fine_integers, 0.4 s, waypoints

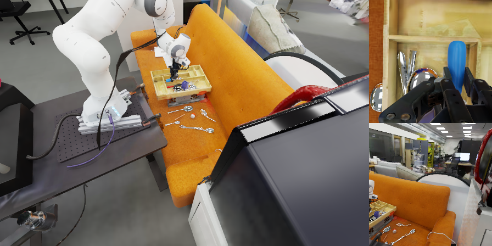R 456 293 202, -34 7 -94, 17 99 1, 21. Camera 78 -663 1038, 27 52 -81, 89 -46 0
45593,29340,20211,-2351,-27839,-534,2055

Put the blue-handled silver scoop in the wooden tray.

46372,29995,16883,-2271,-27853,-368,18
